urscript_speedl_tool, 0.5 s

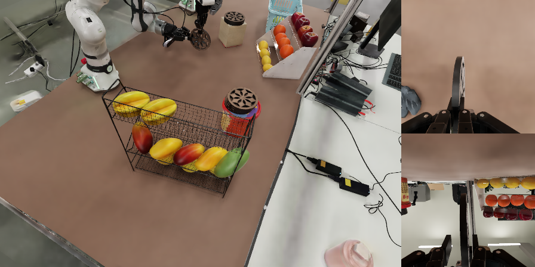R -10 732 1234, 91 0 -41, 41 1 91, 32. L 43 681 1216, 0 100 -1, -41 -1 -91, 10. Camera 871, 5 81 58, 100 -6 0

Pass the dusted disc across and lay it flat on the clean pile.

speedl(in_tool([0.001, -0.002, -0.025, 0.00, 0.00, 0.00]), a=5) # right
rq_move(159) # right
speedl(in_tool([0.013, 0.001, -0.013, 0.00, 0.00, 0.00]), a=5) # left
rq_move(255) # left
